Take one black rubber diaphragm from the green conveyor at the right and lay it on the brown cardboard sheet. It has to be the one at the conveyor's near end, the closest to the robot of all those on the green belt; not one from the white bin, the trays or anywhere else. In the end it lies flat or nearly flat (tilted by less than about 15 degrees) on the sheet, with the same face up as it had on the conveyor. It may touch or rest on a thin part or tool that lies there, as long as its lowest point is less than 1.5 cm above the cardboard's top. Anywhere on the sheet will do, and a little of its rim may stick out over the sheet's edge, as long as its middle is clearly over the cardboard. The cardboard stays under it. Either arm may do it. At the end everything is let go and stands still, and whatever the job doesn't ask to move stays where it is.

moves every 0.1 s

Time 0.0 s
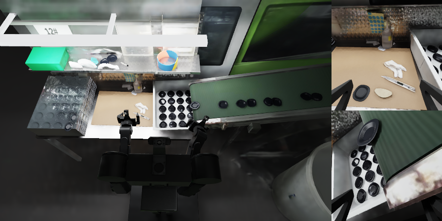C560 R545788391499562578586541469099e534802289 L434789410500537593600501499099e422800294

R501501494 L511495501496504501500
R503502487 L523492502491508501500
R508504478e526498474 L539479507489514502500
R512504473e535496467 L547472510487517503500
R522505471500499495500 L556470513487520504500
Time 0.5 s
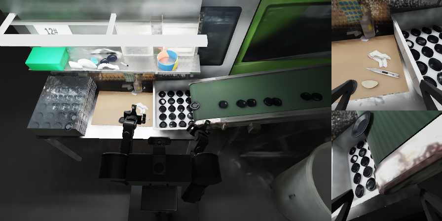C560 R547791384497562578585543469099e542801280 L450785410516559579598502478099e421799309

R524504471 L562472513485522505500
R529505474 L566477514485522505495
R531504477e532488471 L569482516486522505495
R527502484e529489478 L571488514487523504500e474452583
R523502486499500497500 L565491515489523507500
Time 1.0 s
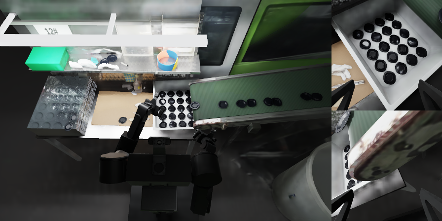C560 R557794373497562578585543469099e552796266 L485774414540577550579498439094e423786345

R516500491 L550496518493522513500
R513500493 L561496516491521504500e521456555
R508499495 L571497511492522501495e531460547
R506499497 L565497514495521502495
R505498498 L565500514498512497500
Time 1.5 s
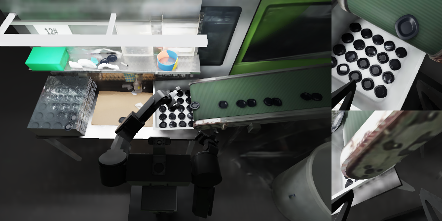C560 R560794372498563578585542468099e554795263 L516770420552581526551495414090e429765369

R505498498 L567503514500504494500
R505497498 L562509506501502494500e536483513
R505498498 L556513506503500494500e530484511
R503498499 L538516506504500496500
L529523504501499496500
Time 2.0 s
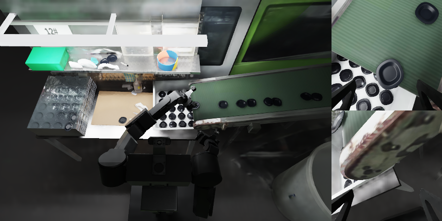C560 R561794371499562578585541468099e555795263 L543772424565570530548494412090e444760374

L519522500500499498500
L510524497499500499500
Re495501500 L504517497e500501500
Re495501500 L500511498e499498502
L499506500
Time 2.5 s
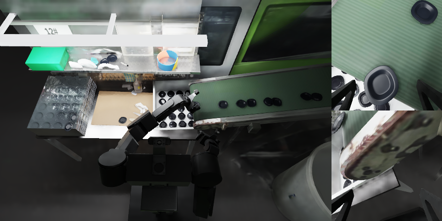C560 R562794371499562578586541469099e555795263 L548778422567568529546492412090e447761373

L497503503
L497502504
L497502504
L497501503
L498500502
L499499502
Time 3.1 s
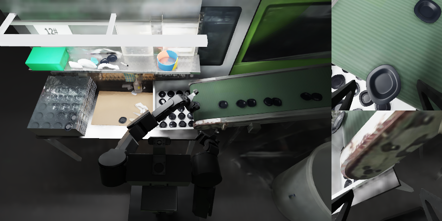C560 R561794371499562578585541469099e554795263 L547779423567569530547492412090e447761373

hold
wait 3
L499505500500500501500
L497511501501499501500
L496515502
L497519499
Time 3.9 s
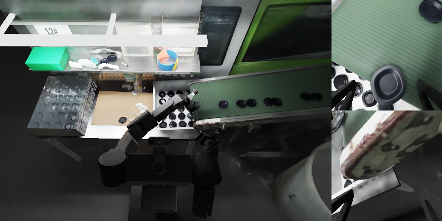C560 R561794371499562578585541468099e554795263 L546780425566568532548495413090e446761373

L499519497e496499501
L500519495e497499501
L499515497
L500508500
L501505499
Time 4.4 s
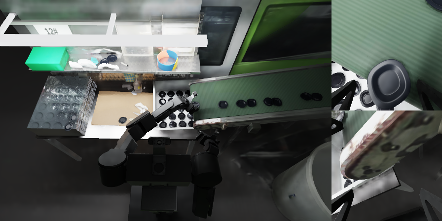C560 R561794371499562578585541468099e554795263 L546786424565569531548494413090e445761373

L501503499
L501503498
L501503498
L501503498
L501503498
L501503499
L501502499
L500502499
L500502499
L500502499
L500502499
L500502499
L500502499
L500500499500500500494
L499499499500500500494
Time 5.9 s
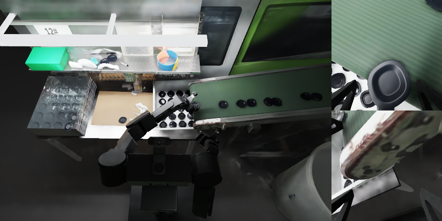C560 R561794371499562578585541468099e554795263 L546786424565569532548494413086e445761373

L500499499500500500460
L501498499500501500460
L501498499500501500460
L501499499499500500460
L501499499499500500460
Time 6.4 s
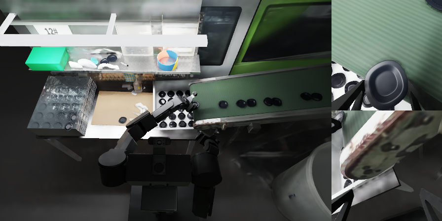C560 R561794371499562578585541468099e554795263 L546786424565569532548494413062e445761373

L500499500500500500460
L500498500
L500497500
L499491499
L496484500e493490507
L485475502e482489508
L472466507503499500490
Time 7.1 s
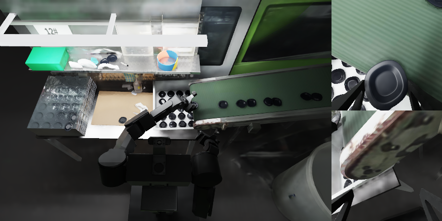C560 R561794371499562578585541468099e554795263 L542784423563572529549493413062e441759374

L457468510503494499490
L449474509503491498490
L440486507502490499490
L435496506501489499490
L433506505500488500490
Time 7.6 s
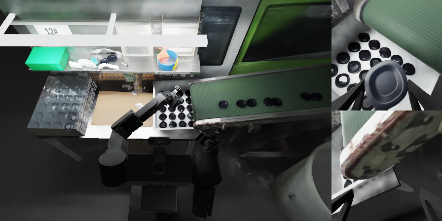C560 R561794371499562578585541468099e554795263 L513779429555573541564494423062e421761371

L433508505501488500490
L435510506501489500490
L436513505501488501490e463513472
L436516506501487501490e467513471
L438518504500488499490
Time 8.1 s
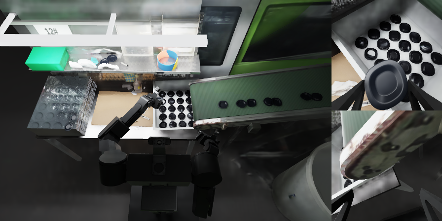C560 R561794371499562578585541468099e554795263 L483787433544575550578496438062e403766360

L436520506500488500490
L434521507500487501490
L436525507499487501490
L436532506499486502490
L435536507499486502490e484507476
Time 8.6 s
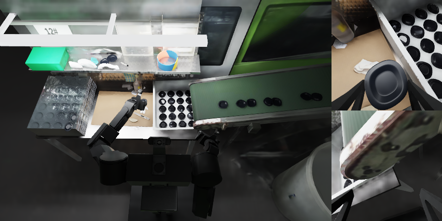C560 R561794371499562578585541468099e554795263 L453798437531575558589497455062e389767349

L436538506498486502490e488507478
L438542506498485501490
L439543506499486503490
L446546504498488503490
L454546502498491502490
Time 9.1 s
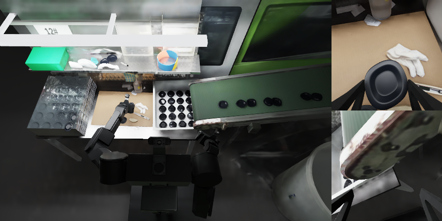C560 R561794371499562578585541468099e554795263 L424820442515577563597500477062e386769342

L466542501498495501490
L474539500498497500490
L484532501
L493526502
L501517502
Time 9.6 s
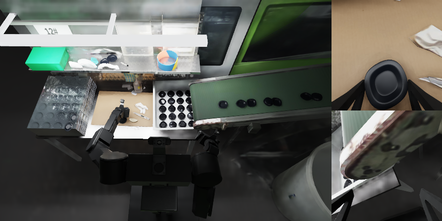C560 R561794371499562578585541468099e554795263 L412837441512578561598500481062e387770342

L503510504
L504503506
L504501506
L504499506
L505500505
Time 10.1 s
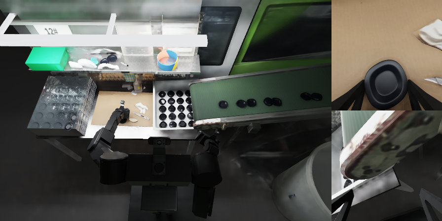C560 R561794371499562578585541468099e554795263 L412840442512578561598500481062e389771343

L505500504
L505500503
L505500503
L505500503
L505500503
L505500503
L505500503
L505500503
L502499501500500500516
L500499500500500500516
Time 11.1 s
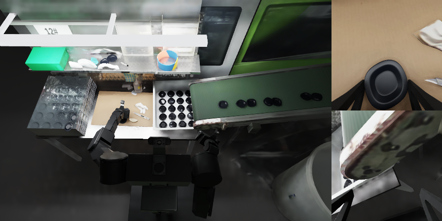C560 R561794371499562578585541468099e554795263 L412840442512578561598500481068e389771344

L501498500501500500514
L500497501
L502490502
L502484502
L502470499
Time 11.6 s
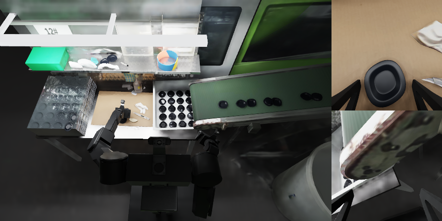C560 R561794371499562578585541468099e554795263 L412838441511579560598500481076e388770343

L500461495
L500456493503502499500
L502456493503502499500
L504465495504501499500
L505475496504501498500
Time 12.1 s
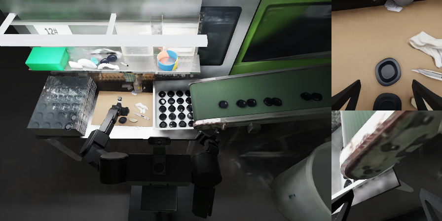C560 R561794371499562578585541468099e554795263 L411823438511579561598500481076e380767337

L505487497
L502493499
L500495500
L500495500
L500495500
L500495500
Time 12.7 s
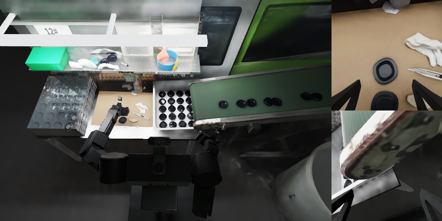C560 R561794371499562578585541468099e554795263 L412821437512578561598500481076e380767336

L500496500
L501498500
hold
hold
hold
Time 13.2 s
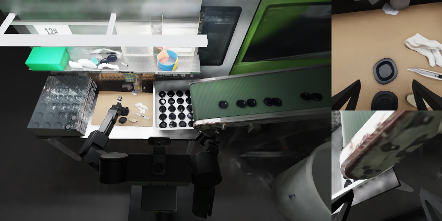C560 R561794371499562578585541468099e554795263 L412820437512578562598500481076e379767336

hold
hold
hold
hold
hold
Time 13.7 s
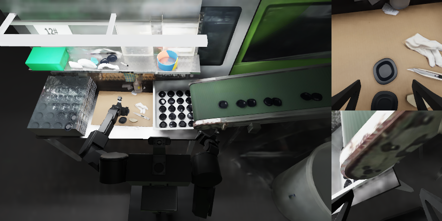C560 R561794371499562578585541468099e554795263 L412820437512578562598500481076e379767336

hold
hold
hold
hold
hold
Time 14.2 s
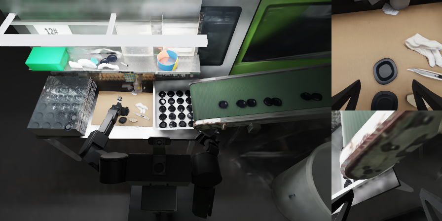C560 R561794371499562578585541468099e554795263 L412820437512578562598500481076e379767336

done
